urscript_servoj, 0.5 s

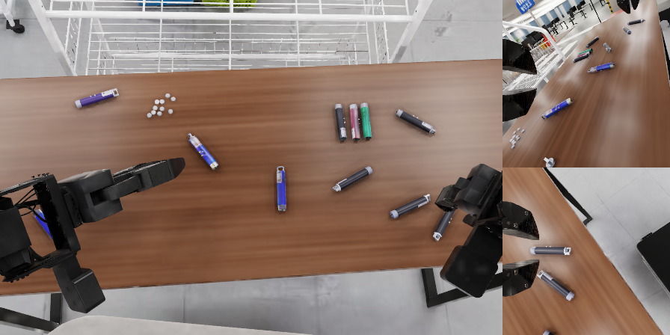R joints -73 -83 104 -119 34 -8 62, 347 -373 100, 14 -10 -98, 58 82 0, 27. L joints -38 64 -75 -117 -68 -5 -10, 423 49 148, 48 -73 -50, 21 64 -74, 19. Camera 145 -10 901, 34 -6 -94, -6 -100 5
servoj([-1.2731, -1.4505, 1.8116, -2.0764, 0.5859, -0.1429, 1.0788]) # right
rq_move(184) # right
servoj([-0.6600, 1.1248, -1.3177, -2.0473, -1.1901, -0.0944, -0.1698]) # left
rq_move(206) # left

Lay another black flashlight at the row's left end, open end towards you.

servoj([-1.2519, -1.4348, 1.8296, -2.0761, 0.6072, -0.1094, 1.0633]) # right
rq_move(182) # right
servoj([-0.6635, 1.1248, -1.3198, -2.0491, -1.1901, -0.0940, -0.1790]) # left
rq_move(204) # left
